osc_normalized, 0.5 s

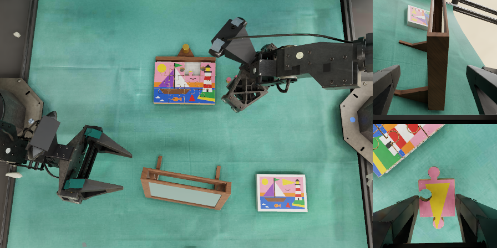R 86 -112 54, 18 22 -96, 78 -62 1, 34. L -120 140 108, -17 -98 -8, -92 13 36, 64. Camera -133 8 664, 19 1 -98, 1 -100 0

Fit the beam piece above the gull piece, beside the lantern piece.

[0.106, 0.337, 0.011, 0.049, -0.011, 0.534, 0.26, -0.008, -0.002, 0.000, -0.014, 0.007, 0.006, -1.00]
